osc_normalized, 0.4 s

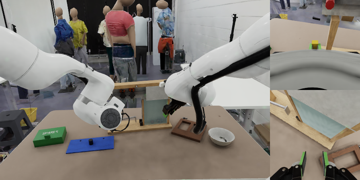R 525 -183 128, 43 33 -84, 60 -80 -1, 40. L 540 145 123, 86 24 -45, 26 -97 -1, 16. Camera -268 -27 581, 93 1 -37, -1 -100 -4

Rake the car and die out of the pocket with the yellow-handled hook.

[0.000, 0.000, 0.000, 0.000, 0.000, 0.000, 0.10, 0.048, -0.004, -0.002, 0.001, -0.061, -0.011, 1.00]
